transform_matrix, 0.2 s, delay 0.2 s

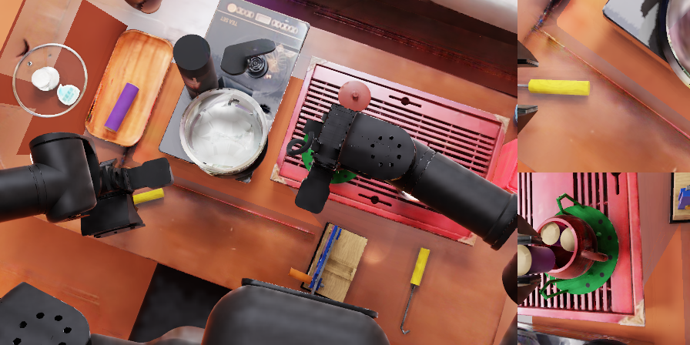R 421 -50 152, 24 -4 -97, 17 99 0, 29. L 235 325 60, 5 -9 -99, -90 -44 -1, 39. Camera 156 37 1252, 15 3 -99, 21 -98 0
right matrix: -0.957 0.166 0.237 0.421 0.161 0.986 -0.040 -0.050 -0.240 0.000 -0.971 0.152; gripper: 0.029
left matrix: 0.440 -0.897 0.050 0.235 -0.892 -0.443 -0.090 0.325 0.103 -0.005 -0.995 0.060; gripper: 0.039

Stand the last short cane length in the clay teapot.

right matrix: -0.958 0.166 0.234 0.421 0.160 0.986 -0.043 -0.050 -0.237 -0.003 -0.971 0.135; gripper: 0.018
left matrix: 0.439 -0.897 0.051 0.235 -0.892 -0.442 -0.091 0.325 0.104 -0.005 -0.995 0.060; gripper: 0.040
